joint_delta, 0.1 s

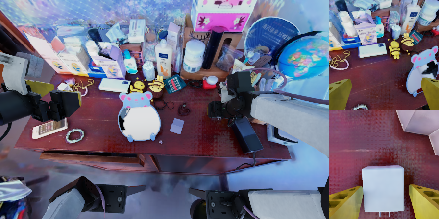R joints 5 93 48 -24 2 4, 333 -217 22, 36 0 -93, 1 -100 0, 61. L joints 34 56 61 -57 42 33, 254 279 260, 76 -29 -58, -30 -95 8, 92. Camera 54 -3 556, 47 4 -88, 5 -100 -2

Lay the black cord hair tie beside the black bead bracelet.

R516459572378502495501 L500500500500500500501
